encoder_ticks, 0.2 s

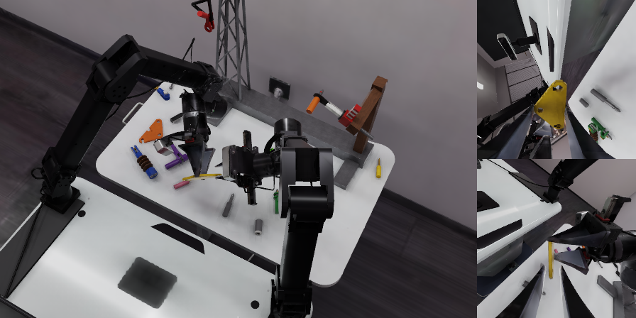R joints 29 98 53 -28 -61 -99, 209 -24 162, -30 83 -46, 77 50 39, 22. L joints -31 128 89 -88 54 -122, 191 24 147, -74 -51 -43, 48 5 -88, 48. Camera -399 -397 1233, 51 27 -82, 48 -88 0
2374,3169,2648,1725,1358,921,22,1694,3502,3055,1046,2667,662,48

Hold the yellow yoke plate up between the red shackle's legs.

2368,3195,2652,1714,1335,858,22,1694,3502,3056,1046,2668,662,5
